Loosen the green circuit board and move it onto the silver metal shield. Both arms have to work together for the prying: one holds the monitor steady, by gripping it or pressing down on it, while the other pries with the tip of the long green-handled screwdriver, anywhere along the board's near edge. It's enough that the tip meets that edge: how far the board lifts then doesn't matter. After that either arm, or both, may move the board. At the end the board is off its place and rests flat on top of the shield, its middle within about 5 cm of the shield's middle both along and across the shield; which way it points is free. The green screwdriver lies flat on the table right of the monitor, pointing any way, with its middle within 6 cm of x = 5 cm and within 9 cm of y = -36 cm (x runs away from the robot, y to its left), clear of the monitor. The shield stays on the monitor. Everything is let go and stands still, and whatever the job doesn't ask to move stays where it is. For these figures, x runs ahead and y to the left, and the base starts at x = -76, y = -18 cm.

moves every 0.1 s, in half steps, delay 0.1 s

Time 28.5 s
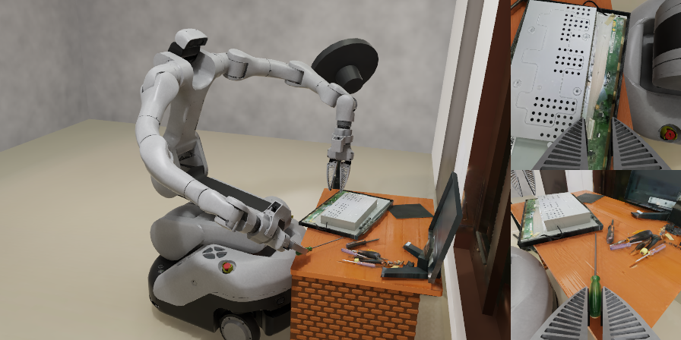C521 R539707616565561545557501418017e424639635 L577697721490597477409500541035e546586806 E500533

R504516500 L472488456507512496500
R503512501e502496496 L469496460509512495500
R502510499e499494494 L468500458507514496500
R504500486 L468502458507514496500
R504496491501502497519 L468502458507512496500e510482443
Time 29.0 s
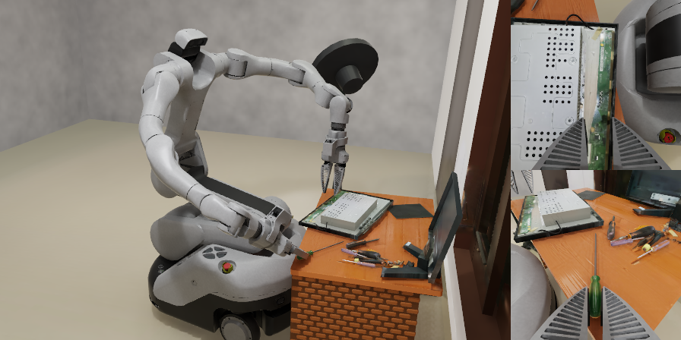C521 R539711617564561546558501418017e427638636 L570697712491598484413500550035e549584797 E500533

R502496496502502499519 L470502457507512496500e508478439
R504496500502502499518 L490490467502508496500
R503498498 L499492482
R493474492
R487450489
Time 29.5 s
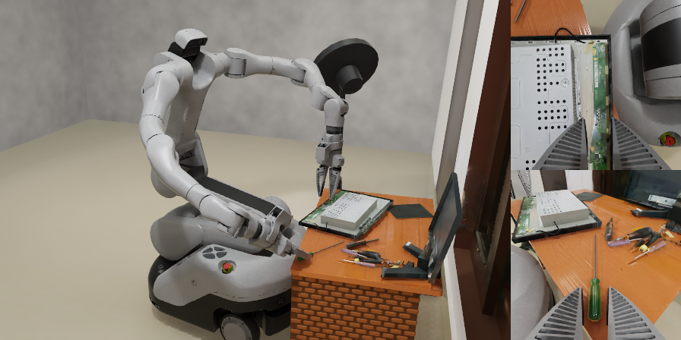C521 R539708617565560546557501418035e425637634 L566697706492599488417500556035e550582788 E500533

R476442484498502504500
R474450483497502506500e448464468
R476462484496500505500e460466472 Le501484495
R481466479495502503500 Le500480493
R486468485 L508492493
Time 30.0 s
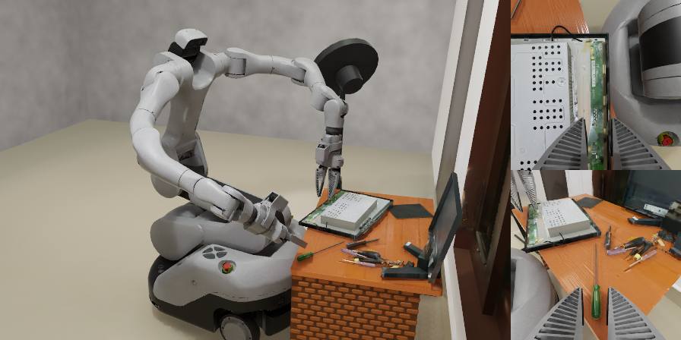C521 R535696613564563544556500417035e416631629 L566697706492599488417500555035e550581788 E500533

R486476488498502504500
R488482491
R491484493 L499504503
R492488495
R492492495499500503500 Le501484495
